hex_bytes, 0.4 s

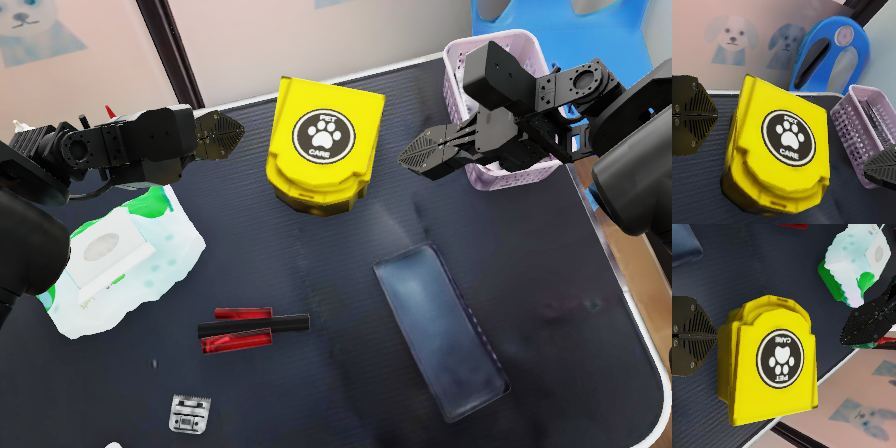R 95 726 372, -65 76 11, 16 0 99, 0. L -134 726 412, 52 67 53, 18 53 -83, 0. Camera 827, 0 93 37, 100 0 0

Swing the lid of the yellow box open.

79880F9A7800800800FFF7DB90F94F800800800FFF
